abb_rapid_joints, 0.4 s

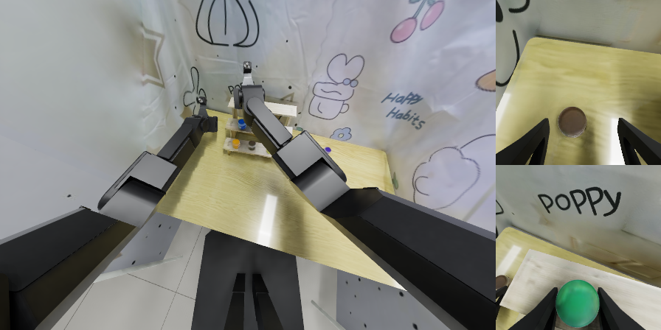R joints -42 -8 40 -67 -13 -32 55, 725 42 201, 76 12 -64, 14 -99 -2, 34. L joints 31 -17 -29 63 30 10 -35, 726 217 71, 76 -8 -64, -10 -100 1, 59. Torso joints 49. Base. Camera 218 26 573, 48 0 -88, 3 -100 1
T_ROB_R: MoveAbsJ [-41.5,-7.9,39.5,-67.0,-13.3,-32.2,55.5], vmax, fine, tool0;
T_ROB_R: g_MoveTo 34.3;
T_ROB_L: MoveAbsJ [31.0,-17.5,-28.8,63.3,29.8,10.3,-35.3], vmax, fine, tool0;
T_ROB_L: g_MoveTo 59.1;
Set_torso [49.2];
Set_base [0.0,0.0,0.0];

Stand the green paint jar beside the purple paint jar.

T_ROB_R: MoveAbsJ [-42.2,-6.9,41.4,-67.1,-14.0,-33.0,55.8], vmax, fine, tool0;
T_ROB_R: g_MoveTo 28.3;
T_ROB_L: MoveAbsJ [30.4,-18.2,-28.6,66.6,29.7,11.3,-37.4], vmax, fine, tool0;
T_ROB_L: g_MoveTo 60.1;
Set_base [0.0,0.2,0.0];
